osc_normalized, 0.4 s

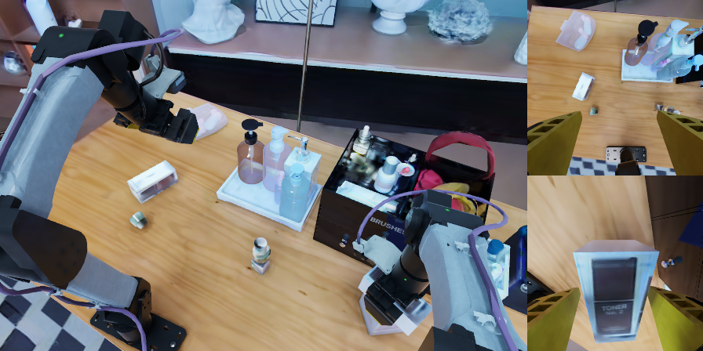R 224 -227 104, 5 1 -100, 88 -47 4, 83. L 277 275 307, 49 -1 -87, 1 -100 2, 93. Camera -110 -101 705, 63 27 -72, 40 -92 0

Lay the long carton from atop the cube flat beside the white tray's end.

[-0.001, 0.001, -0.009, 0.000, 0.012, 0.002, -0.61, 0.000, 0.000, 0.000, 0.000, 0.000, 0.000, -1.00]
